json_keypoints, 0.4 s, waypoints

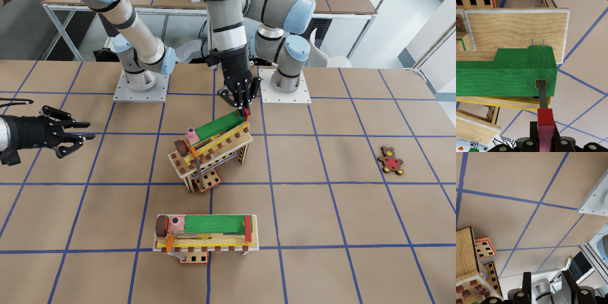R 513 -345 301, -54 47 -70, -83 -44 35, 34. L 460 100 332, 43 25 -87, -52 85 -1, 13. Camera 869 24 809, -50 5 -87, 2 100 4
{"right": {"points": [577.8, -400.8, 385.5, 535.1, -333.2, 292.1, 490.7, -356.7, 310.7]}, "left": {"points": [408.2, 69.6, 436.1, 451.3, 113.6, 331.8, 468.3, 85.8, 332.2]}}

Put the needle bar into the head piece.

{"right": {"points": [577.8, -400.9, 385.6, 535.2, -333.2, 292.2, 490.8, -356.7, 310.8]}, "left": {"points": [408.1, 69.8, 427.7, 454.4, 108.4, 323.5, 464.8, 91.3, 323.7]}}
